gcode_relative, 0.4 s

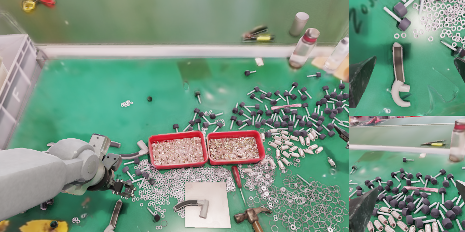R 542 -451 217, 88 38 -28, 39 -92 0, 88. L 330 254 128, 11 -14 -99, -25 -96 10, 88. Camera 103 80 904, 55 2 -84, 3 -100 0

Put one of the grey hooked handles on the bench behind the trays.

T2 G91 G1 X-32.0 Y23.9 Z-10.6 A6.3 B4.8 C5.1 S88.2
